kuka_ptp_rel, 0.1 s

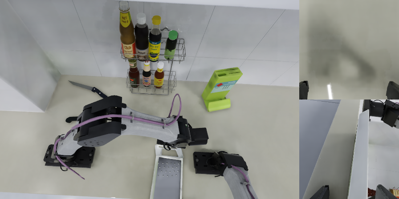R joints 173 148 59 -74 71 68, -163 -130 4, 42 90 -9, -7 13 99, 40. L joints -83 129 95 -54 -16 -77, 94 -114 28, 28 0 -96, -11 -99 -3, 68. Camera -110 -12 716, 51 0 -86, 4 -100 3

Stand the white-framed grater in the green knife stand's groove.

R: PTP_REL {A1 0.02, A2 0.28, A3 0.16, A4 -0.37, A5 0.00, A6 0.52}
R: GRIP(34.8)
L: PTP_REL {A1 1.24, A2 -2.18, A3 -2.72, A4 0.40, A5 0.71, A6 -1.29}
L: GRIP(65.1)
